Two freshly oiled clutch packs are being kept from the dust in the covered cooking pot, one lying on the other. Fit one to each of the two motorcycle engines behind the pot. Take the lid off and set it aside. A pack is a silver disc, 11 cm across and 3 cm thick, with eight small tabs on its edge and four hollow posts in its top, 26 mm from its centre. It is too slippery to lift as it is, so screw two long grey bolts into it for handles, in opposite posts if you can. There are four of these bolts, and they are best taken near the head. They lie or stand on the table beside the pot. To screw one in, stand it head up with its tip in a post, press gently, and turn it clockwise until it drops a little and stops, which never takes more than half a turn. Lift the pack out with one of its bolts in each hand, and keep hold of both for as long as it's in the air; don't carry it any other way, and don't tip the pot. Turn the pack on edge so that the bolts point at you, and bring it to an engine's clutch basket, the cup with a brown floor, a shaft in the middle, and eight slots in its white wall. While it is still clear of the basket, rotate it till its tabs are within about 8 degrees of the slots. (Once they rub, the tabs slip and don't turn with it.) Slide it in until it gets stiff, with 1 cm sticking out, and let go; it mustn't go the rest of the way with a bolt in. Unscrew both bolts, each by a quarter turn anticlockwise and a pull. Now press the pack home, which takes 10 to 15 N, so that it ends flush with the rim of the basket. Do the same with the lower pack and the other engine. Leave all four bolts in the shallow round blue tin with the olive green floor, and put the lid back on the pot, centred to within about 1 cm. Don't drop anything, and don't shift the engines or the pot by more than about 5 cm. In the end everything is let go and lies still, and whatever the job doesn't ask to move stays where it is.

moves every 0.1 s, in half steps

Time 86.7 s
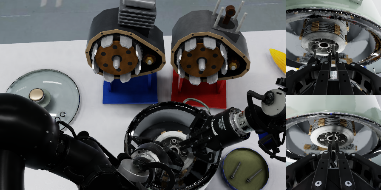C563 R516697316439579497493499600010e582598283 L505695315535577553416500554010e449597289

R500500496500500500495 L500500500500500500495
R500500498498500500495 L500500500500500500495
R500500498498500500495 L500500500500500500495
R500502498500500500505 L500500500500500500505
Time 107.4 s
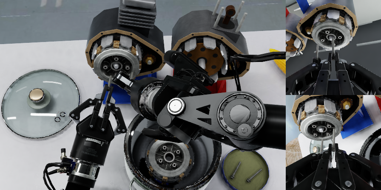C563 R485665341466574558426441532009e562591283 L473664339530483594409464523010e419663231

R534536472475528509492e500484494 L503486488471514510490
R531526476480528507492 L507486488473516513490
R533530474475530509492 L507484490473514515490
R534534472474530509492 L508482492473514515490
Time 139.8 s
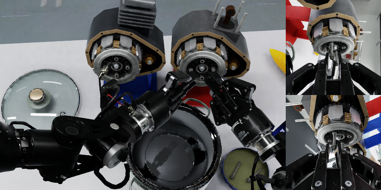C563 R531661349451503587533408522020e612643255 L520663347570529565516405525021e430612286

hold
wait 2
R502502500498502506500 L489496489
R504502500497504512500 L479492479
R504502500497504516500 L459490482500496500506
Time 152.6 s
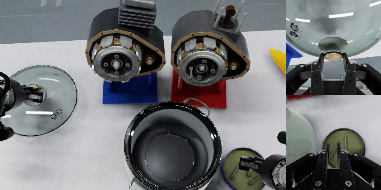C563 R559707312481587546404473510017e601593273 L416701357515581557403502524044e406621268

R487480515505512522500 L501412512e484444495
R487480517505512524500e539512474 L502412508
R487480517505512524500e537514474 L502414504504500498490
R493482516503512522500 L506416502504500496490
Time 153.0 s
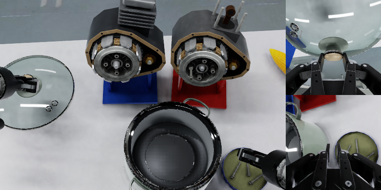C563 R555703315470581551411457516017e607595269 L416686356516581556403502524044e403611266

R489480515503512522500 L512420495504500492490
R487478519505512524500 L519422481505502488490e482450471
R489482515505510522500 L517432481505502488490e485450473
R493484514503510520500 L515440473505502488490
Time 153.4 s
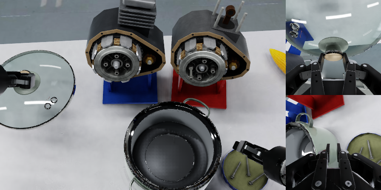C563 R551698318460573555421442520017e611598266 L420674351522579556404510524044e399603260

R491482516503510522500 L524444461503502484490
R489482515503510522500 L526448457503502482490
R491484514503512520500 L526448457505502482490
R491484514503510522500 L531450454503502480490
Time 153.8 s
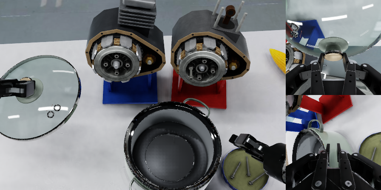C563 R547693321453565560433429524017e614600263 L425667340533576556406522526044e395599250

R491484514503510522500 L533452452503504480490e487470449
R497492510501508512500 L519468473503502488490e496476470
R495490510501508514500 L525470475504504492490
R489482513503510522500 L540464466505508490490
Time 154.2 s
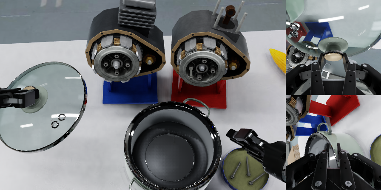C563 R545690324448557564445421526017e616603262 L430662332541573554409530528044e393595243

R491484514501510520500 L546466460503510488490
R491486512501510520500 L550470467502512492490
R489480515503510524500 L560476467502516494490
R491486512501510522500 L558478471502516496490
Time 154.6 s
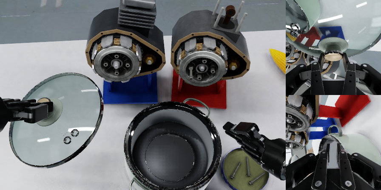C563 R542685326444548567459413528017e617606261 L439659324548572550413535535044e392594239

R493486512501510520504 L561486477504518500490
R489484511503508522500 L567492480504520506490
R487486513503508522500e508534492 L575494480504522506490
R487488513501510522500e507538490 L577496482504524506490
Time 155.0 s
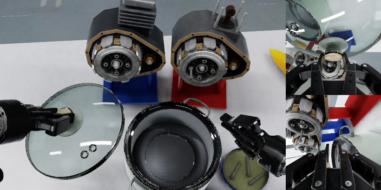C563 R539680330441537572476407528020e618611261 L451659319552574543417532546044e393594241

R489492509499510522500 L577498484504524508490
R485488511499510522500 L579498482504526508490e520482545
R490494507499506512500 L553494491504516502490e516478529
R488492507501506512500e505534490 L550496495504516504490
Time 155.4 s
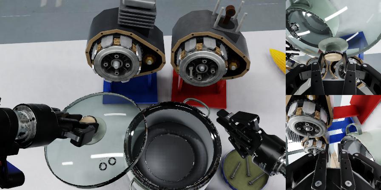C563 R536676332441527576492404528020e618617260 L464661315554577536423527558044e396592249

R485484515503510520500e503546486 L562502495506518508490
R485496509499510522500 L579506486504524508490
R481494511499510522500 L581508490506522506490
R475484515499510524500 L578510496508520506490
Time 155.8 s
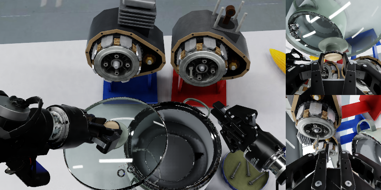C563 R533672336443517581510404527020e617625259 L477664313553579530430520568044e402591259

R475484515499510522500e491554489 L578512496508520506490e549480557
R475484515501510522500e491562483 L578516500510518505490e555480557
R481498509497510522500 L574518506512516507490
R477494511499510522500 L572522506512516507490
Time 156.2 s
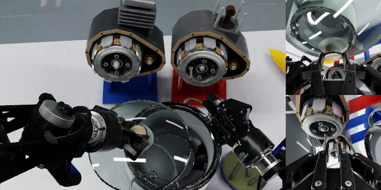C563 R528668339447508585527407525020e614635258 L491669314552580529437513577044e412589270

R485494509499506514500 L548510505508510502490
R484494507499506514500e487546483 L544510504508510502490
R485488513501508516500e483554479 L550512511510510503490e548498533
R486502505497506516500 L556514507508510502490e552498533
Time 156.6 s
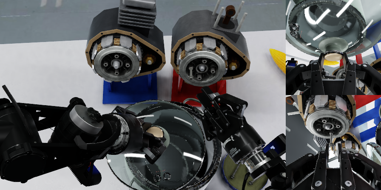C563 R526664341451501587538410523020e611642257 L498673314552580529442508581044e419590277

R488500505497506512500 L544510508508508504490
R490494507499504510500 L538506508506506502490
R492498504e489534479 L524500505
R496498504500502504500e488540471 L520498505504504498490
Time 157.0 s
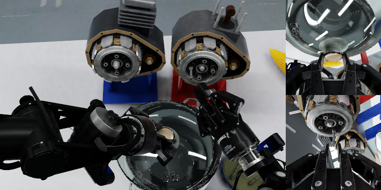C563 R523662343452498588544413522020e608648255 L505675315551581529445505583044e426591281

R498510502496504506500 L520498509506504498490
R496504502498504506500 L522500507506502500490
R496498504 L522500507
R496498506500502504500e485528481 L522498505504504500490
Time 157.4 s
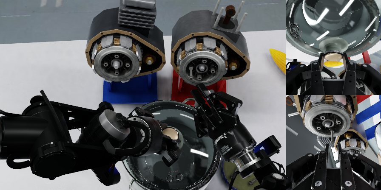C563 R523662343454497589547415521020e606652253 L507677315551581530446502584044e428592282

R496498506500504504500e481534477 L522498507504504498490
R496510500498504506500 L520498505
R498506500 L514494505
L508492504
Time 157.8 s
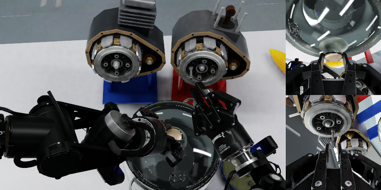C563 R522662344456496590550416521020e604656250 L509678315551581530447502585044e430593283

L508492506
L508492504
L508492504
L504494504
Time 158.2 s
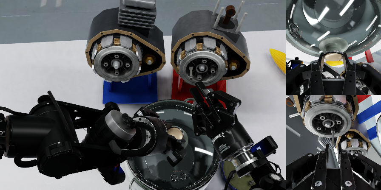C563 R522662344456496590550416521020e604656250 L510677316552580530447502585044e430593283

L502494504
L502496502
hold
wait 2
R493498510 L500506502
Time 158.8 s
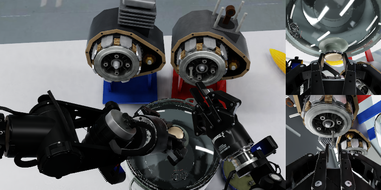C563 R522662344456496590550416521020e604656251 L510677316552580531447501585044e430593283

R489496521 L502510504
R485494527500498500500 L500516502
R483496527 L498516500
R489496517e482514499 L498510498
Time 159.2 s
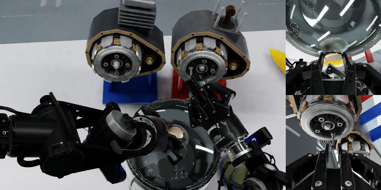C563 R520661349456496589550416521020e601656254 L510679317552580531447501585044e431594284

R491496512e486516493 L500508498
R494506508 L500510498
R496504506498500500480 L498512500
R498500502500500500480 L496510500
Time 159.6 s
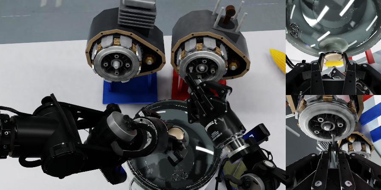C563 R519662350455496589550416521010e599658253 L511680317552580531448502585044e431594284

R498498500500500500491 L498508500
R498498500500500500491 L498504500
R498498500498496494491 L498504500
R498498498499494486491 L498504500
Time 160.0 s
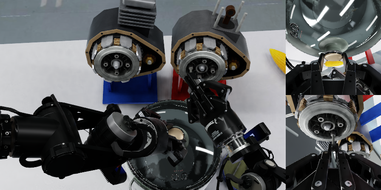C563 R519662350454498589547415522010e600656254 L510680317552580531448502585044e431595284

R498498496497492476491 L498504500
R498498496498488468491
R498496496498486464491
R498494498498488464491
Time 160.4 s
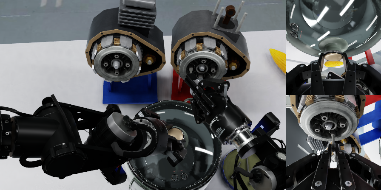C563 R518663350449512585525407528010e605649258 L510680317552580531448502585044e431595284

R498494498498488466491e519458523
R498494498498488466491e515456523
R498494498498488466491
R498492498498486466491
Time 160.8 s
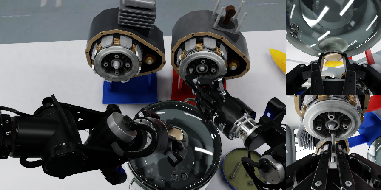C563 R518664349447528580498405532010e607639263 L510681317552580531448502585044e431595284

R498492498500486466491
R498492498500486466491
R496492500498488466491
R496490500498488464491
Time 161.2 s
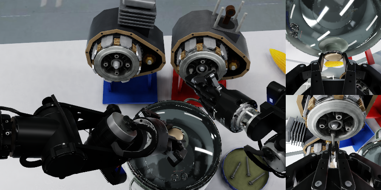C563 R518666349449543575471410533010e607629269 L510681317552580531448502585044e431595284

R496490500498488466491
R496490500500486466491
R496490500500486466491
R496490500498488466491
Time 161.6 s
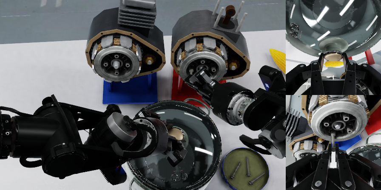C563 R519666348456558569447422531010e604618274 L510681317552580531448502585044e431595284

R496490500498488466491
R494490498500486466491e465424524
R496490498500486466491e459420520
R496486498500488464491
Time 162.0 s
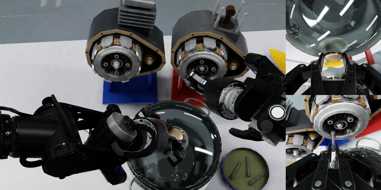C563 R519667347466569564426439528010e597604278 L510681317552580531448502585044e431595284

R494486502500488466491
R494488502498488466491
R494486500500488466491
R494486500500486464491
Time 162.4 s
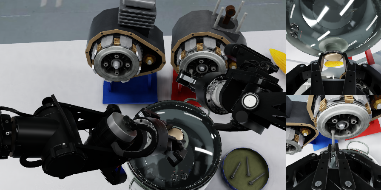C563 R520667346478577560413457523010e586591280 L510681317552580531448502585044e431595284

R494486498501490474491
R492484494503492484491
R494490498502496492491e476474491
R496492500e486484495
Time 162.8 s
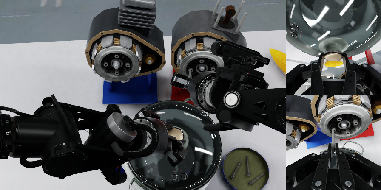C563 R519666345486580558407470519010e577583278 L510681317552580531447502585044e431595284

R498494502
R500496502
R500496504
R500496504
R500496502
R502498502
R502498502
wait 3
R501498484 L500500500500502502526
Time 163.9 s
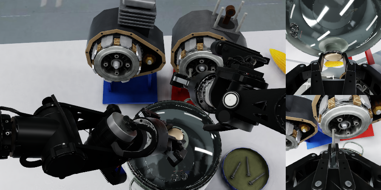C563 R520666345486579559407470518010e577582278 L510681317552580531448501585046e431595284

R504496466498498500491 L500500500500502502526
R521520453494496496491 L500498500500500500522
R539540452494496494491e505476484 L502500496500502500505
R547550450492494494491e501474482 L502500496
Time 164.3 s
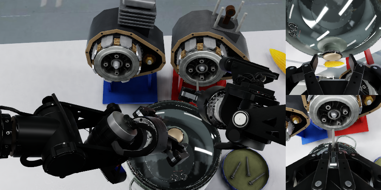C563 R525670337486580558405472516010e579579276 L510680317552580531448501585069e431595284

R526524469494496494491
R528528469494496494491 L496492494
R536542460492494494491 L490484491
R547552450490496493491e500490492 L486478493
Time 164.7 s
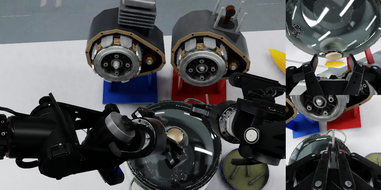C563 R532676331487582555404476514010e581577274 L509679316551580530448501586069e430593283

R532536464492498496491e486484491 L492482498
R528532465494496494491 L488480495
R536542460494494492491 L480476491
R547554450490494491491 L476472491
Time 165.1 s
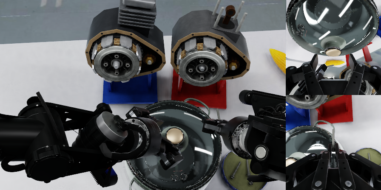C563 R539683325489584553402481510010e580576273 L506675314551580530448501586069e427590281

R532540464492496496491 L484480495
R532540466492498496491 L484484495
R538548460492496492491e496510508 L478482493
R547556452490496491491e495516512 L474480493
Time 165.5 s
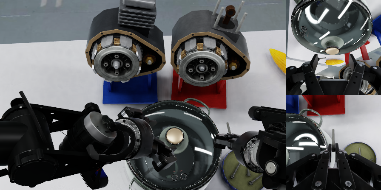C563 R546691319491586551401485508010e581578275 L502671312552580530448501586069e422588278

R528540463492496494491 L482486497
R528542463492498494491 L480488497
R534552458492496492491 L474488495
R543562448489496489491 L470488494
